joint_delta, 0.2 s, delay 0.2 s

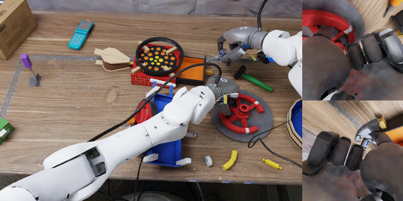R joints -27 -33 -14 -75 -51 22 41, 682 -226 105, 7 17 -98, -100 3 -6, 10, tips -47 -151 235, -45 -168 234, -21 -141 139, -5 -146 136, 10 -155 126. L joints 21 -2 65 -68 54 19 -23, 532 -251 19, 1 -19 -98, 95 -31 7, 10, tips -41 153 223, -43 172 223, -19 147 133, 3 148 132, 18 156 121. Camera -6 14 848, 56 0 -83, 1 -100 1

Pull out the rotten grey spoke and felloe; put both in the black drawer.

R576563414609464564439490m500500500 L500500500500500500500490i500500500m500500500
